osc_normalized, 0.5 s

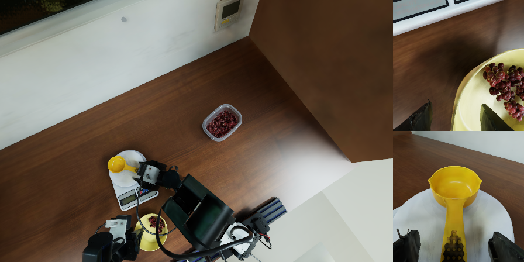R 377 -19 64, 69 69 -21, 70 -71 0, 52. L 192 78 46, 22 -36 -91, -42 -87 24, 43. Camera 232 -195 737, 26 -14 -96, -48 -88 0

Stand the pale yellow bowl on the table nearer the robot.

[-0.127, -0.111, 0.114, -0.006, 0.005, 0.003, -0.10, -0.049, 0.072, 0.175, 0.002, 0.000, -0.017, 0.11]
